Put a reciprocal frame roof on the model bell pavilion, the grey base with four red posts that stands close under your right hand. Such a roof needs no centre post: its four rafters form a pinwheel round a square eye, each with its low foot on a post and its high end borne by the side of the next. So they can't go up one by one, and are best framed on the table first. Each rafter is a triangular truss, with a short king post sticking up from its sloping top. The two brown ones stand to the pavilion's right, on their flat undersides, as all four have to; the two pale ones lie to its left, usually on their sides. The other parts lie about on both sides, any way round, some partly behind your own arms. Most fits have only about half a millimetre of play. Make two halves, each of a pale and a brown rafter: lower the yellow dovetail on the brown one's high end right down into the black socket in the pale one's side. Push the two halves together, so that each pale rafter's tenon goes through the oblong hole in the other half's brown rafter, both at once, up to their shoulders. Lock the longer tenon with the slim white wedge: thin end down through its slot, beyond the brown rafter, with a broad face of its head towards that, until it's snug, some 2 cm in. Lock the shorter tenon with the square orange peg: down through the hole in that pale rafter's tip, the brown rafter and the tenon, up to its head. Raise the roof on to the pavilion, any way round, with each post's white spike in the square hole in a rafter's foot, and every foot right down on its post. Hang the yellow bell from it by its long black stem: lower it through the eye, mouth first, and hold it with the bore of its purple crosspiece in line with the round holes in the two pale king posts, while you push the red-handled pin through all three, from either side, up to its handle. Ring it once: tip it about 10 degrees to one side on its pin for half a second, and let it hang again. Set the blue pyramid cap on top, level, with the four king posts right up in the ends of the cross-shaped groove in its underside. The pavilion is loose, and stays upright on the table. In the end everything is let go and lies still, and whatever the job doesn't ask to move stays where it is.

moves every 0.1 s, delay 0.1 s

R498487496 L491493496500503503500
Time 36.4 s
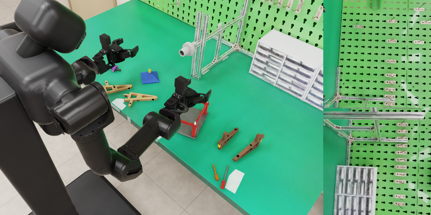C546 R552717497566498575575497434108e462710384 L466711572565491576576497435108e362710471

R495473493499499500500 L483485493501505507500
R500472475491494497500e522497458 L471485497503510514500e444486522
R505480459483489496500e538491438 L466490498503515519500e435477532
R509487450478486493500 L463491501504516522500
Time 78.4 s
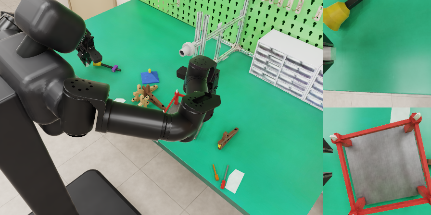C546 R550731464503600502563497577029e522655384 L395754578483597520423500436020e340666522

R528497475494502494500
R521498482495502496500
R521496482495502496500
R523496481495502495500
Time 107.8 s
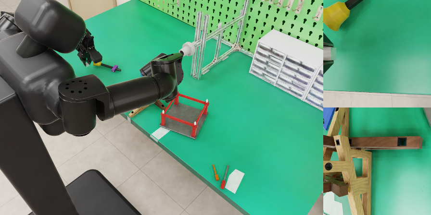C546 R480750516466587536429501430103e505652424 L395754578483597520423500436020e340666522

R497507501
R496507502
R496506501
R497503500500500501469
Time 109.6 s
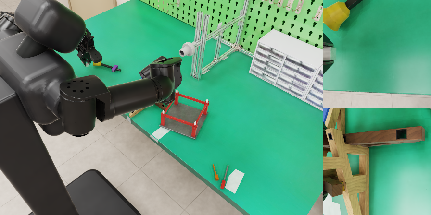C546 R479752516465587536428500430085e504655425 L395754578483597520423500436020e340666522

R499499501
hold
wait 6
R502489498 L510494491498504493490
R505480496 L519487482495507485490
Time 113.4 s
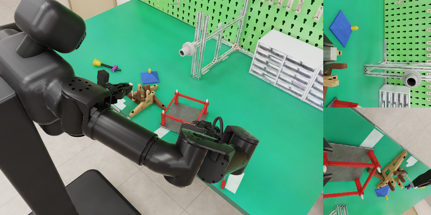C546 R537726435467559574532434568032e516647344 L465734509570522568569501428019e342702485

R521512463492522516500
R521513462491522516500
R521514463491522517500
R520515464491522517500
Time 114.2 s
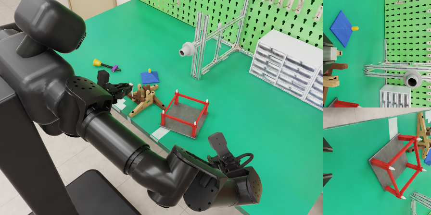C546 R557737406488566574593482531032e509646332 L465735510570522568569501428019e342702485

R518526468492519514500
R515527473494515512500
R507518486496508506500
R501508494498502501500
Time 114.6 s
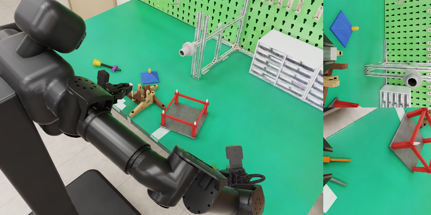C546 R563746396493570571599500510032e509647332 L465735510570522568569501428019e342702485

hold
hold
R500502498
R500502498
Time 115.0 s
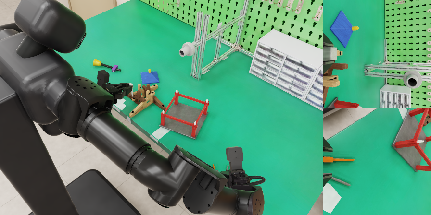C546 R563746396493570571599500510032e509648332 L465735510570522568569501428019e342702485

hold
hold
hold
R497509504500500500490
R495517508500500501490
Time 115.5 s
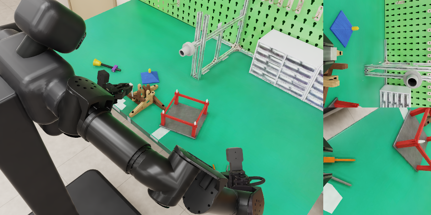C546 R563747396493570571600499510029e510648333 L465735510570522568569501428019e342702485

R495514506499500501493
R497512504
R497512504
R496513505
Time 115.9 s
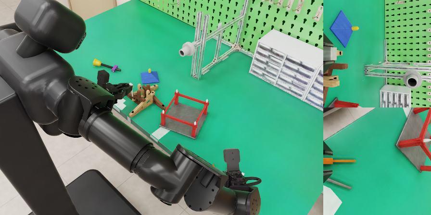C546 R562752399493570571600500510023e511651336 L465735510570522568569501428019e342702485

R497510504
R498508503
R499507503
R499507503
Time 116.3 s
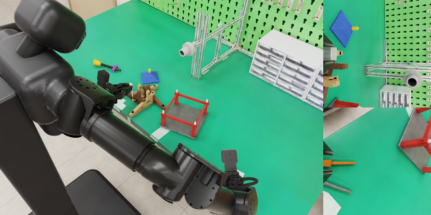C546 R561756400493570571600500510023e512653338 L465735510570522568569501428019e342702485

R499507503
R499507503
R500505502
hold
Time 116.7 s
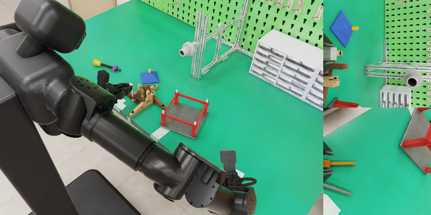C546 R561758401493570571600500510023e512655340 L465735510570522568569501428019e342702485

hold
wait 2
R499501501
R499503502
R499505503
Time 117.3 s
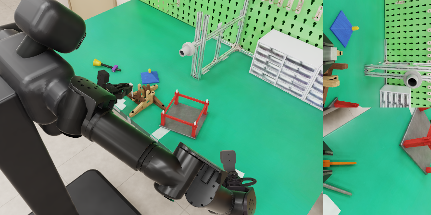C546 R560759402493570571600500510023e512655340 L465735510570522568569501428019e342702485

R500506503
R500505502
R499505502
R499505502
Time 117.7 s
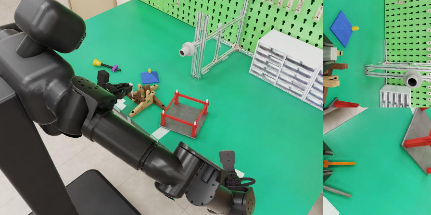C546 R560761403493570571600500510023e513657342 L465735510570522568569501428019e342702485

R499505502
R500503501
hold
hold
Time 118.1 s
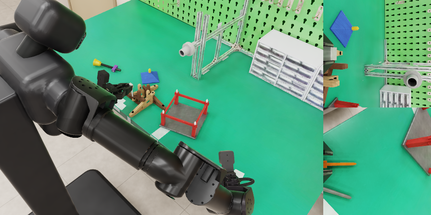C546 R560762403493570571600500510023e513658343 L465735510570522568569501428019e342702485

hold
R500500500500500500478
R500500500500500500478
R500500500500500500488
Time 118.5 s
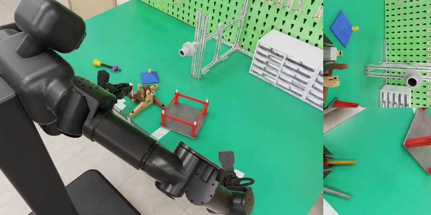C546 R560762403493570571600500510012e513657343 L465735510570522568569501428019e342702485

R500500500500500500489
R500500500500500500489
R500500500500500500489
R500496500
R500492500
R501486500
R502482501
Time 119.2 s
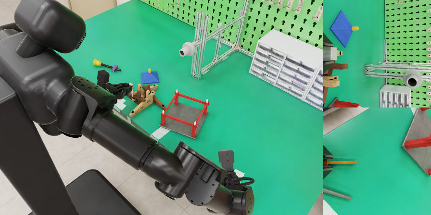C546 R559760403492571570599501510012e513655341 L465735510570522568569501428019e342702485

R503478502
R503475503
R503482502
R503491502
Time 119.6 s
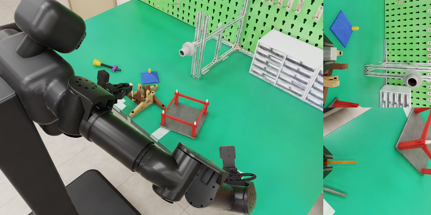C546 R560753403492571570600501510012e512651337 L465735510570522568569501428019e342702485

R501497501
R501498501
R501498501
R501498501
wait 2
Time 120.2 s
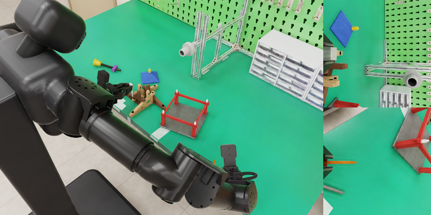C546 R560752403493571570600500510012e511650336 L465735510570522568569501428019e342702485

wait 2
R489498509503500505490
R478496517506500510490
R466495526508500515490
R458494532509500518490
R453493535507499520490
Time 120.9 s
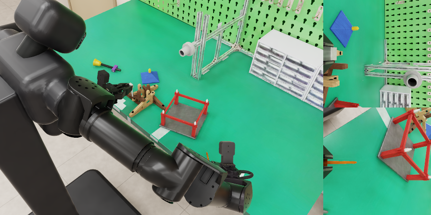C546 R549749413481559578598519510012e512651337 L465735510570522568569501428019e342702485

R451493536506498522490
R452491538504498521490
R452492537502497521490
R452490538500497520490
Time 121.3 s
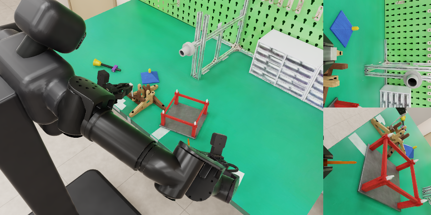C546 R531746426464547581588545513012e513653340 L465735510570522568569501428019e342702485

R453491538498497519490
R453489539496497519490
R453490538495497518490e504510515
R452489539493497517490e504511517
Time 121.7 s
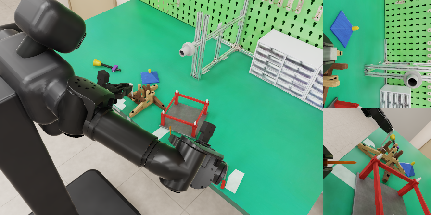C546 R510742443448538577570571512011e516655347 L465735510570522568569501428019e342702485

R451491537491498517490
R450490537489498515490
R453489538488498513490
R454489537488499510490
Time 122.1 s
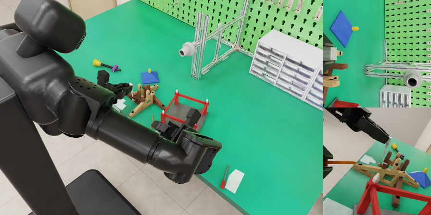C546 R491739457439537570551586499011e518659356 L465735510570522568569501428019e342702485

R455490536487500509490
R462491529489500507490
R470493523492500505490e499510518
R484496512496500503490e498508508
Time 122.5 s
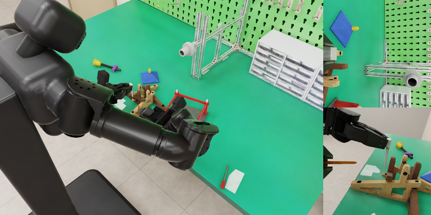C546 R476736470436542564542589483012e520661365 L465735510570522568569501428019e342702485

R493499504
R499502500
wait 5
L502502503500499499490
L504503506501499498490
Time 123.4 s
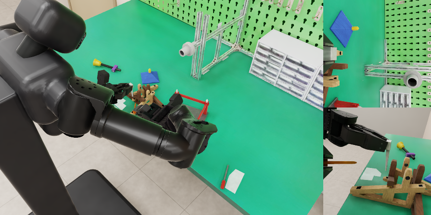C546 R475735471435542564541590483012e519662367 L466735510570522568570500428020e342702484

L503505505
L502505503
L502505502
L502505501
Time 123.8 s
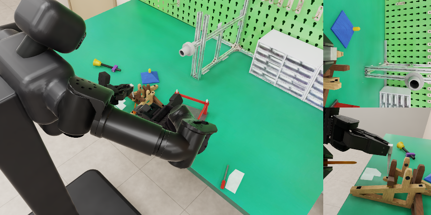C546 R475735471435542564541590483012e519662367 L466738511570521569570500429020e344703483

L501505501
L501505500
L501502500
hold
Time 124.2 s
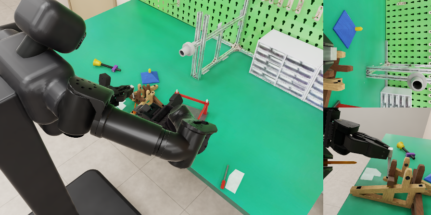C546 R475735471435542564541590483012e519662367 L466740511570521569570500429020e344704483

hold
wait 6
L501501500
L501502500
L501503500
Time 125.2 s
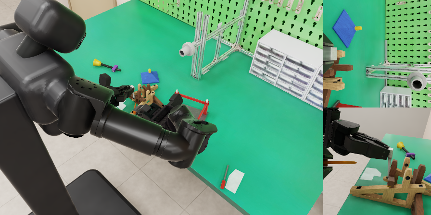C546 R475735471435542564541590483012e519662367 L467740511570520569570500429020e345704483

L500503500
L500504500
L500504500
L500506500
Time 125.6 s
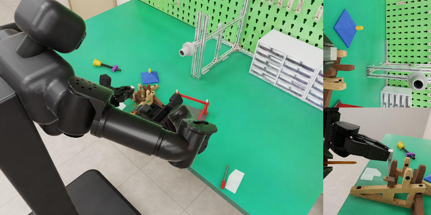C546 R475735471435542564541590483012e519662367 L467741511570520569570500429020e345704482

L500507501
L500508501
L501508501
L501506500
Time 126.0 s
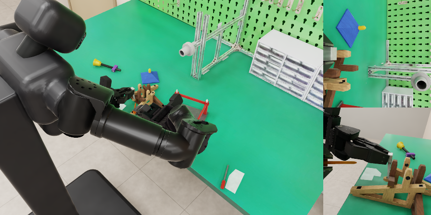C546 R475735471435542564541590483012e519662367 L467743512570519569570500429020e346704482

L500507500
L499507500
L499506500
L500505500
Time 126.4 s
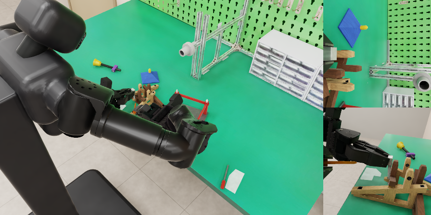C546 R475735471435542564541590483012e519662367 L467746512570520569570500429020e347705481

L500505499
L499506499
L499505499
L499505499
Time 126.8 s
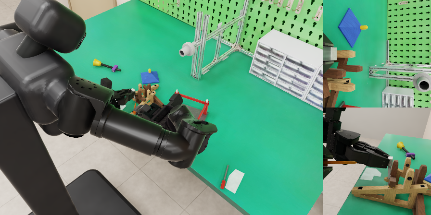C546 R475735471435542564541590483012e519662367 L467746512570519569570499429019e347705481

L499505499
L499505499
L500500500500500500490
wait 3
L500502500
L500503500
L500504500
L500506500
L499505499
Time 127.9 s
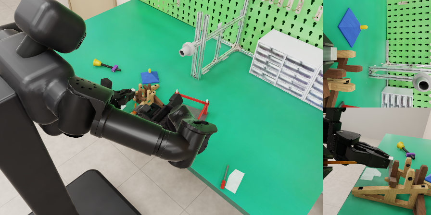C546 R475735471435542564541590483012e519662367 L468746512570518569570499429019e347705480

L499505499
L499505499
L498505499
L498505499
L498505499
L499505499
L499505499
L499503500
L500501500500500500490
L500501500500500500514
L500501500500500500512
L500501500500500500509
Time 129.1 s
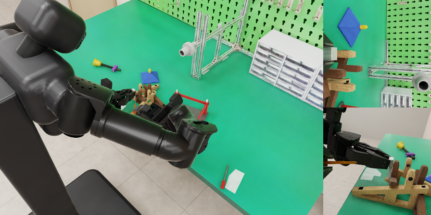C546 R475735471435542564541590483012e519662367 L468747512570518569570499429024e348706480

hold
hold
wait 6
R505497513501505497490 L495494495
R510495526502509495490 L490488490
